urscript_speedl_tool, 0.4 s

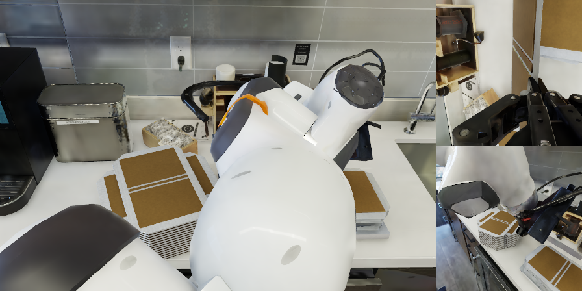R 173 510 637, -5 80 60, 4 60 -80, 3. Camera 777, 1 62 79, 100 -2 0

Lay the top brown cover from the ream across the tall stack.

speedl(in_tool([-0.311, -0.074, -0.004, -0.15, -0.19, -0.27]), a=5)
rq_move(254)
